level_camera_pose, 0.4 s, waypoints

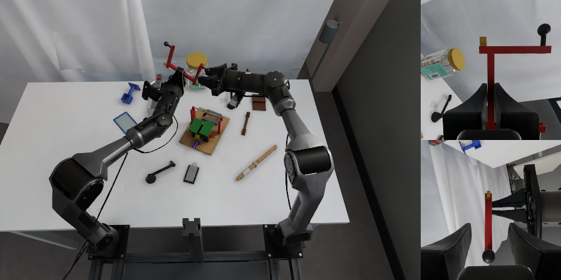R -9 610 589, -90 24 38, -43 -20 -88, 46. L -94 627 612, 20 13 97, 32 -95 6, 8. Camera 951, 1 87 50, 100 -1 0
R498653397410524538457480412046 L476657403520513597532405506008

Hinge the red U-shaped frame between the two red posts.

R492655400411524538457478412045 L476657403520513597532405506000
